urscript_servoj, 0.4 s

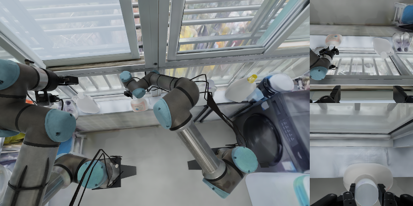R joints 125 -29 69 -129 -93 -144, 554 186 215, 0 -6 -100, 0 -100 6, 41. L joints 72 -126 113 -102 -81 -16, 370 418 773, 45 2 -89, -2 100 1, 88. Camera -7 56 1339, 40 -2 -92, -9 -100 -1
servoj([2.1883, -0.5042, 1.2113, -2.2455, -1.6228, -2.5208]) # right
rq_move(135) # right
servoj([1.2644, -2.2031, 1.9702, -1.7827, -1.4152, -0.2852]) # left
rq_move(0) # left

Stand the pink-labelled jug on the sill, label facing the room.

servoj([2.1850, -0.5010, 1.2111, -2.2476, -1.6223, -2.5232]) # right
rq_move(232) # right
